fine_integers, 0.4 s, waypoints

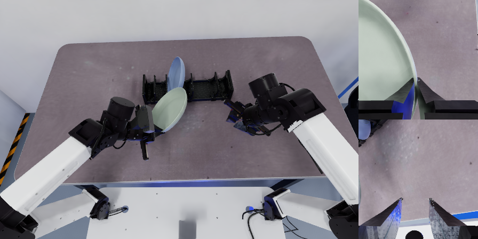R 234 -146 224, 29 40 -87, -37 -79 -48, 30. L 218 81 188, 29 -68 -67, -96 -19 -23, 3. Camera -87 6 818, 49 2 -87, 1 -100 -2
23415,-14634,22356,-25857,6025,-2706,2968,21839,8084,18766,19242,-17476,10492,342

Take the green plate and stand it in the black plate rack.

23436,-14622,22379,-25857,6009,-2721,3084,25270,8462,21694,20770,-13474,9806,0
